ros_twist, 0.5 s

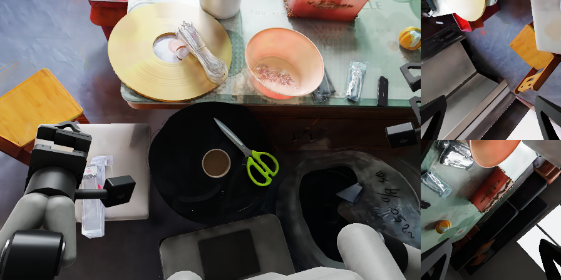R 342 -328 308, 84 -10 -53, 49 57 66, 89. L 344 330 270, 80 5 -60, -56 45 -70, 90. Camera 150 173 719, 34 -18 -92, -22 -97 11

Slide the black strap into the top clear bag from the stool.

right_twist: {linear: {x: 0.052, y: -0.067, z: -0.035}, angular: {x: 0.55, y: 0.00, z: -0.47}}
right_gripper: {position: 0.089}
left_twist: {linear: {x: 0.042, y: 0.052, z: -0.071}, angular: {x: -0.42, y: 0.16, z: 0.40}}
left_gripper: {position: 0.089}
